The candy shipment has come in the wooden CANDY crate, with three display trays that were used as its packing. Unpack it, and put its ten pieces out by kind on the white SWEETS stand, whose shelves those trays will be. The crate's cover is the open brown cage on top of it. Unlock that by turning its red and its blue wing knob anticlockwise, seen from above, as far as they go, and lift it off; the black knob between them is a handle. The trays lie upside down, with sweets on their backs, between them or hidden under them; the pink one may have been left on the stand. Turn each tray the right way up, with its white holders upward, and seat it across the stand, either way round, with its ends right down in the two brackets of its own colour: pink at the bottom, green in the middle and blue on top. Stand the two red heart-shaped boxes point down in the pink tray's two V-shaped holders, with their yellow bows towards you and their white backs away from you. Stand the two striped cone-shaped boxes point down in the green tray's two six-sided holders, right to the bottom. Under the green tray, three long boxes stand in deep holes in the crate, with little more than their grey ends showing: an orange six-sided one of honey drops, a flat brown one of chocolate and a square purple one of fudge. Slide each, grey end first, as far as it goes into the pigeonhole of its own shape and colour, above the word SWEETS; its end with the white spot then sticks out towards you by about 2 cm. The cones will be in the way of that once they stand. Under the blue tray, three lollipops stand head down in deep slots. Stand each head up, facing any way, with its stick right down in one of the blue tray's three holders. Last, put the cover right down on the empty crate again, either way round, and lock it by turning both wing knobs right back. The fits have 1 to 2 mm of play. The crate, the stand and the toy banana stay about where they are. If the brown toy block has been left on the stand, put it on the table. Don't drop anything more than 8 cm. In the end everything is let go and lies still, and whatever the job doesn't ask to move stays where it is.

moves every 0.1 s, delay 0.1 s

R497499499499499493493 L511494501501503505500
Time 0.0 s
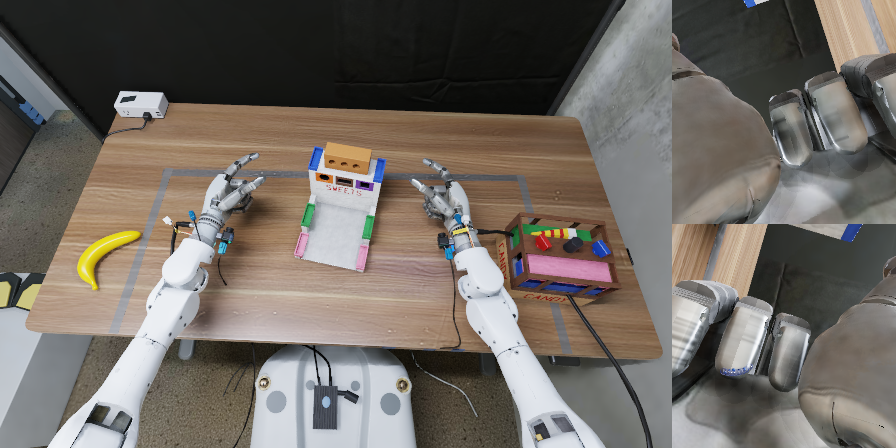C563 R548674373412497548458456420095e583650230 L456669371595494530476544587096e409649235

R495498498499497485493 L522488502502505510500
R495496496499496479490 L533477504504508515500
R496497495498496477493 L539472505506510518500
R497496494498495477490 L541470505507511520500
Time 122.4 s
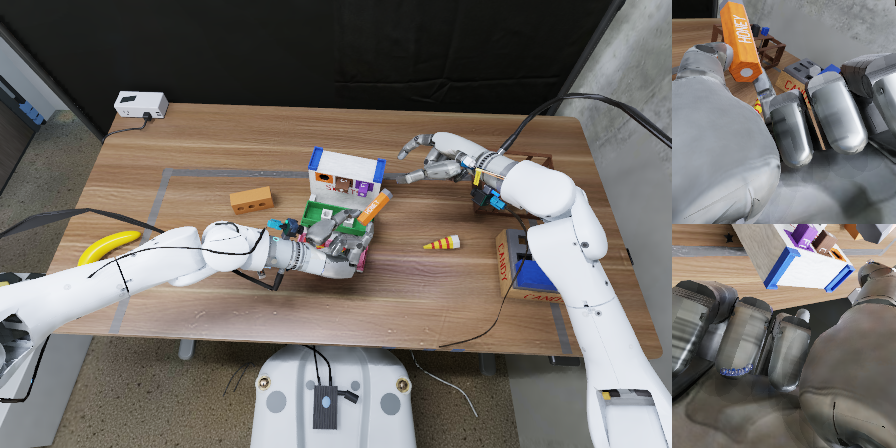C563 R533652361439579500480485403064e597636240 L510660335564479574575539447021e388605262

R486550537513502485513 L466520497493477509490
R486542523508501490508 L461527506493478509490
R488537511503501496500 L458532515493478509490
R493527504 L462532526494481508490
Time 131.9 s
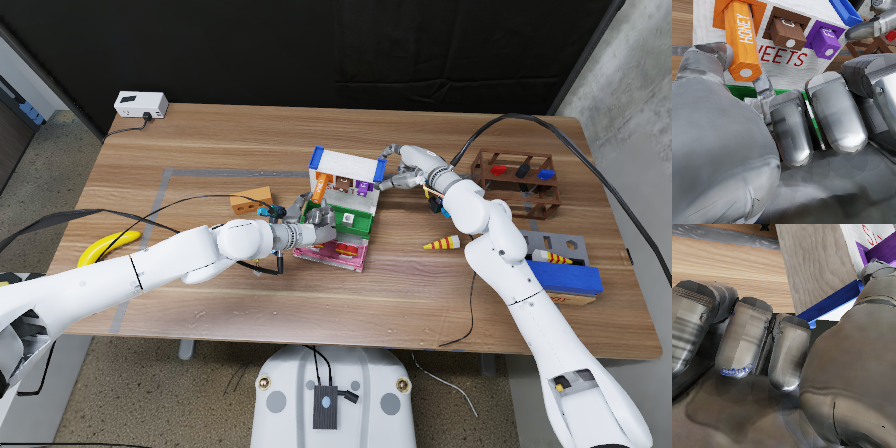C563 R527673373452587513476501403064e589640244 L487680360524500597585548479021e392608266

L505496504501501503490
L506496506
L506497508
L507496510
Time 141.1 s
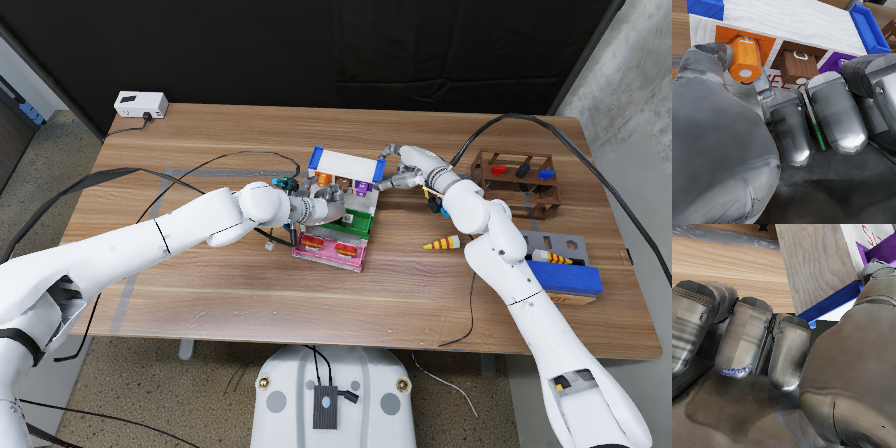C563 R527673373452587513476501403064e589640244 L491679371519511598584549478021e402605275

R502501501
R502501501
R502501501
R502501501
R502501501
R502501501
R502501501
R502501501
R502501500
R502501501
R502501501500500500520 L500500500500500500527
R502500500500500500520 L500500500500500500527
R503500501500501500510 L499500500500500501515
R505495505 L497500500
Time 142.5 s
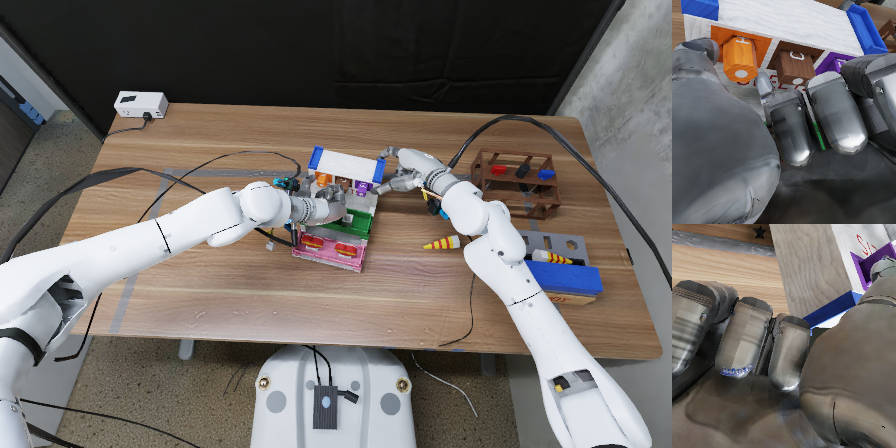C563 R526675371451587511477499403078e589640244 L491679371519511598584549478041e402605275

R507486504 L497500496
R509477503 L497500491
R519471497499498497500 L493501487
R528469491497495494500 L492502485
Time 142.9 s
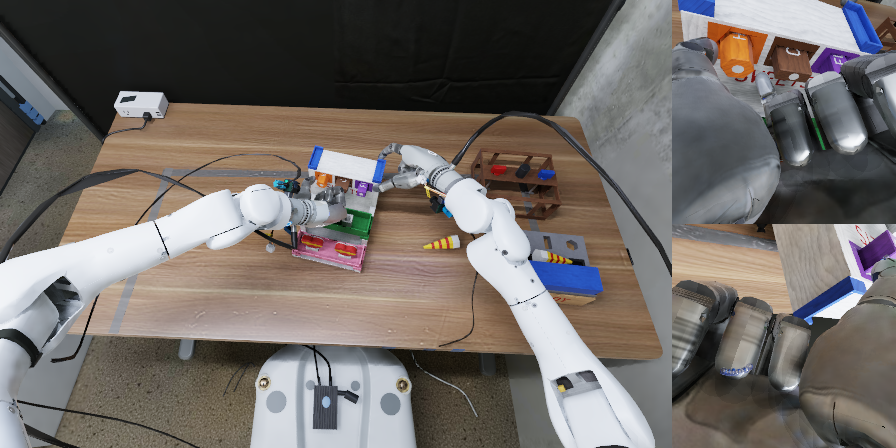C563 R529670370452588509478498402078e592638244 L491678368520510597584550478042e400605274

R541488486496492490495 L491503482
R549511481495490487495 L491503480
R553532478493491487491 L492503486
R552536479493492488492 L494503494
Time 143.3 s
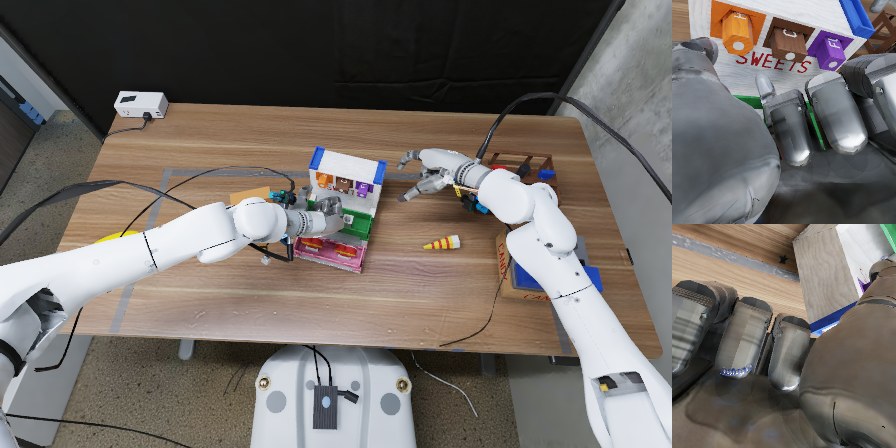C563 R544673361466594495492492401071e601631242 L489678362520511597584550477042e397605271

R551538478493492488491 L495502499
R551537478493492488494 L496502500
R552533480493492489491 L497502500
R552529482494493489493 L498501500
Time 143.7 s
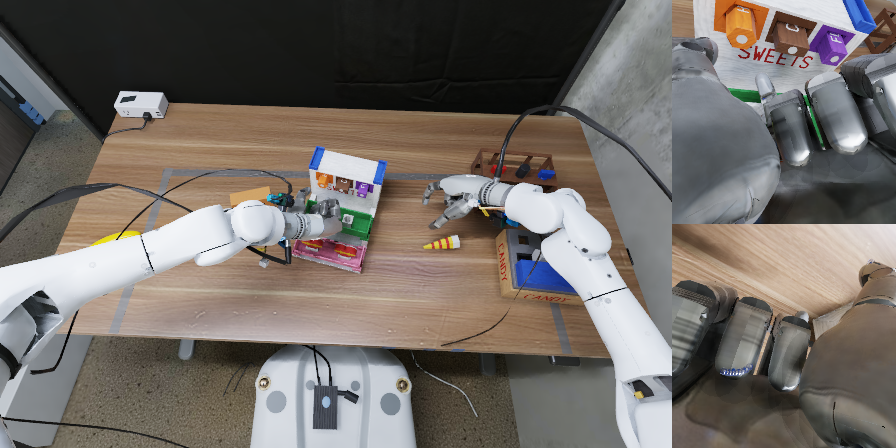C563 R562689350483597480504481402056e606626241 L489678362519511597584550478042e396605270

R545522486496495491494 L498501500
R537517489497495493500
R522508496498498496500
R510499502
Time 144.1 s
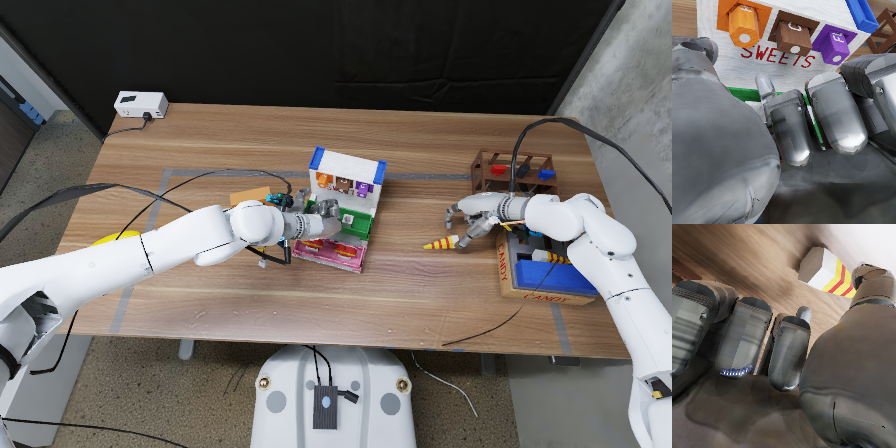C563 R576698343494596473509474404049e607624241 L488679362519511598584550478042e396605270

R503495505
R502495504
R502496504
R502496504
R502496503
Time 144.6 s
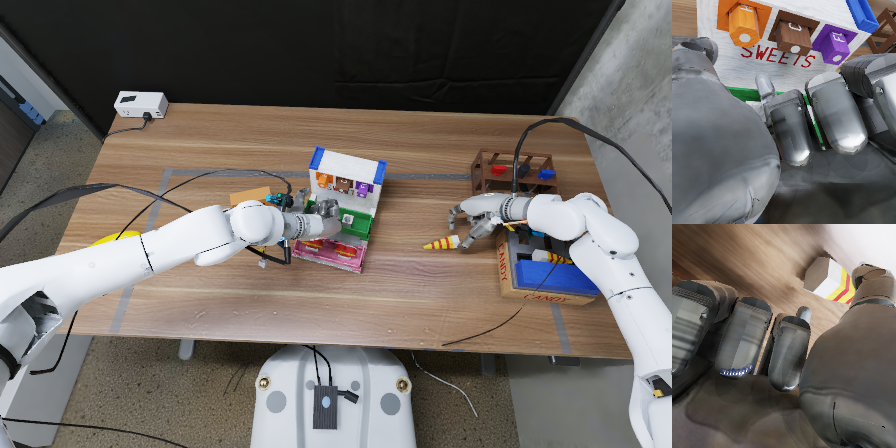C563 R576697344494596473509474404049e607623242 L488679362519511598584550478042e396605270

R502498502
hold
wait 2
R500506499 L496500497497497497500
R500512499 L492499493493494494500
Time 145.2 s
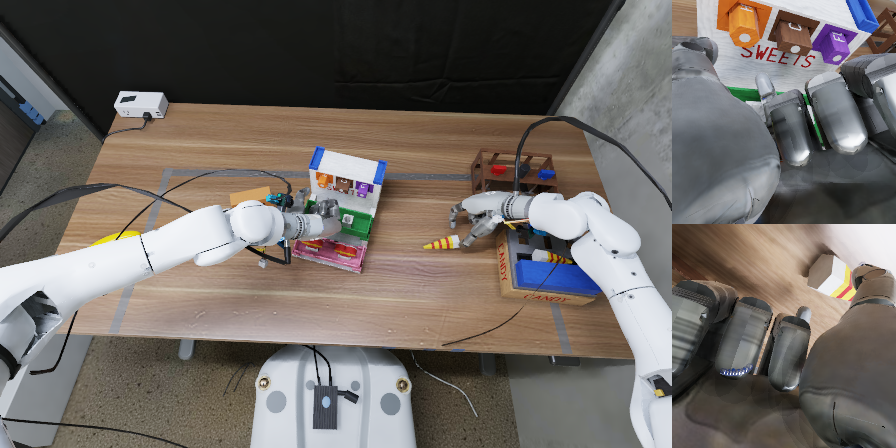C563 R577697345494597475508475403049e607623242 L488679361518513598585548478042e395605270

R499519496 L486497494489489491500
R498521494 L481497497487486488500
R499517495 L480496498486485487500
R499513496 L478498497485485487500
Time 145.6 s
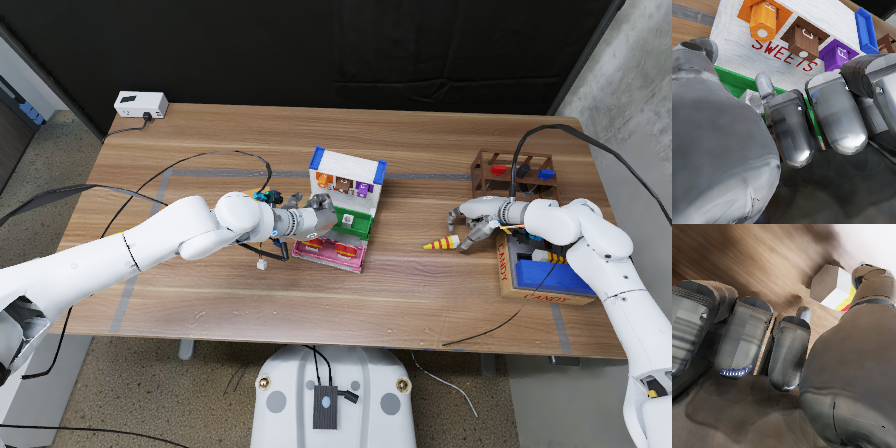C563 R577703344494597475508475404049e606625242 L483678358504530595595530487042e392604267

R499507497500500500492 L479497498485485487500
R499504498500500500492 L479497498485484488500
R499503498499500500474 L481496498485484488500
R500502499500500500477 L482495498485485487500
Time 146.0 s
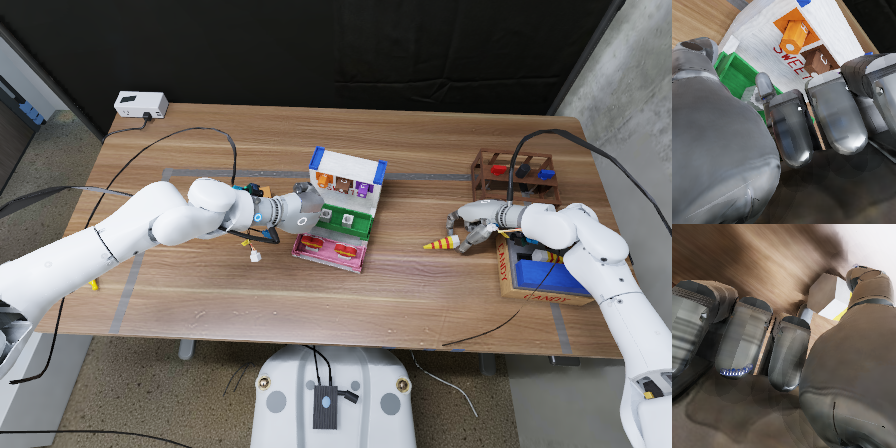C563 R576704343494597475508475404029e606625242 L476676356492552585599510503042e389603265

R500502499500500500490 L482494499485485487500
R500502498500500500490 L481493499485485488500
R500501498499500500490 L483492499485485488500
R500501499 L484491500485484488500
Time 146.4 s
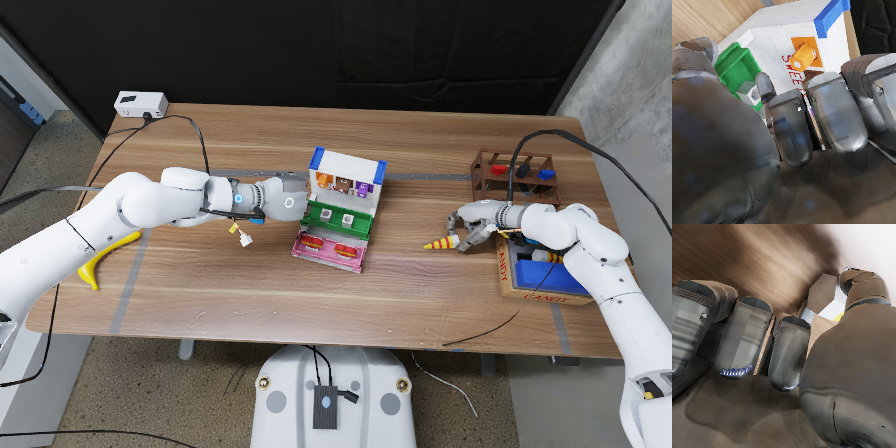C563 R576704343494597475508475403029e606625242 L471673354488572568597494524042e387602263

R500492499 L484490500485484487500
R500482500 L484490500485485487500
R495474502504497497490 L483490501485485488500
R490472504507494494490 L484489502485485488500
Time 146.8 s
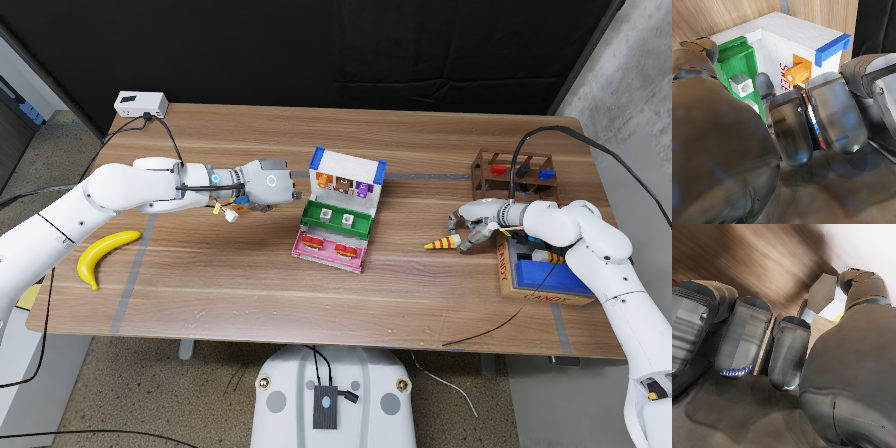C563 R576699343496597475509476403029e607624241 L466669353490588546587485547042e385601261

R478477504510489489490 L486486503485484487500
R472482505513487485490 L485485503485484487500
R464481506515485485490 L485485504486485488500
R463481505515485485490 L484486505486485488500
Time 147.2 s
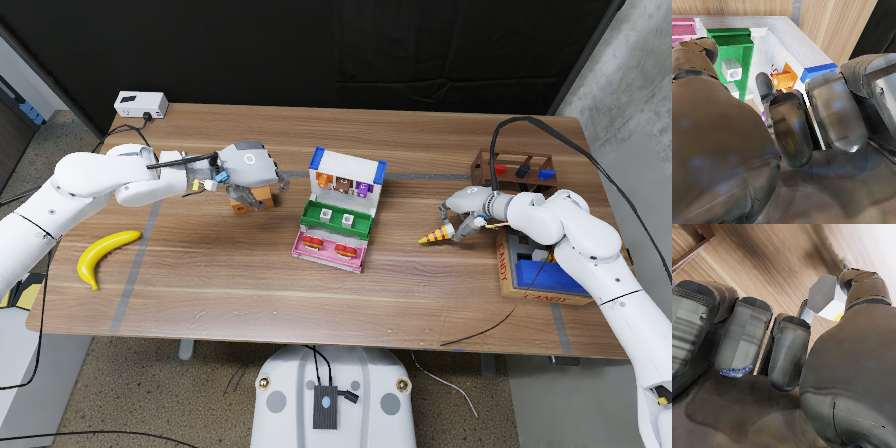C563 R567691346519598493521489403029e609623239 L462664353501597523572484568042e384600260

R461478507514485485490 L485484506485484487500
R459476507514485485490 L484484506485484488500
R455471509515484485490 L484485506485485488500e498503495
R454468510515484485490 L485484506485485488500e498503495
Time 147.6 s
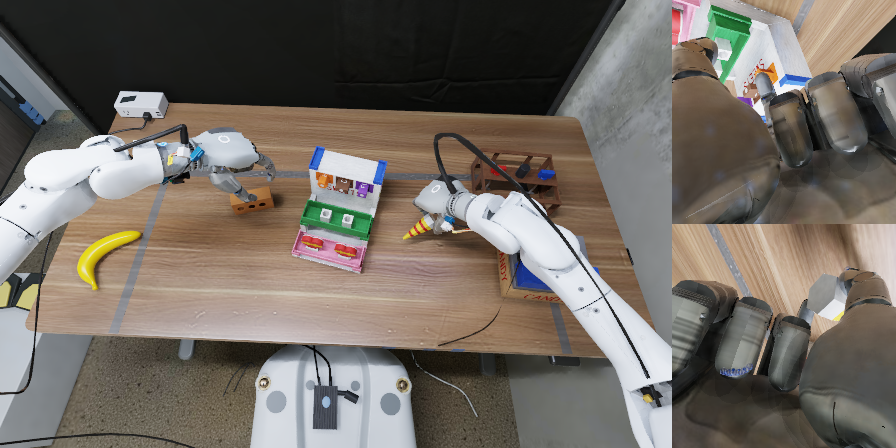C563 R553683350541589518540501408029e606625241 L457656355516599502552490585042e383599258

R451466509515485485490 L486487506485485487500
R449464509515485485490 L486490504485486488500
R446463507515484485490 L489493505492492494500
R445461507515484485490 L494498503
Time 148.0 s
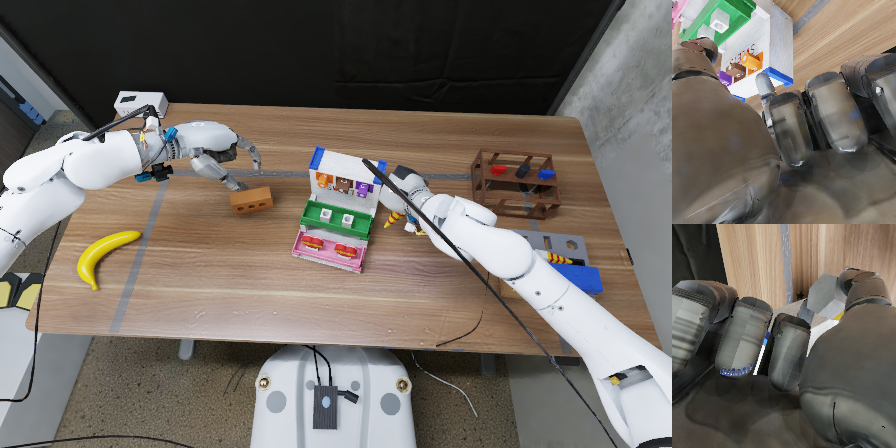C563 R535670353554571545559506420029e600627249 L452652357532594487535501594042e382599257

R442465506515484485490 L499498501
R440470506515485485490 L501498501
R438484502515485484490 L501498501
R436494501515484484490 L501498501
